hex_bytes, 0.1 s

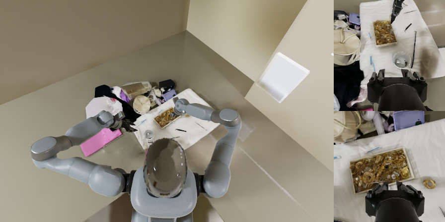R 88 1238 759, -12 96 27, 93 1 38, 23. L -208 1160 614, 51 82 26, 45 0 -89, 49. Camera 1297, 2 83 55, 100 -2 0

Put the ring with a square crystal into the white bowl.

80B7FE7F37F88087FBC5C800800800800800800817
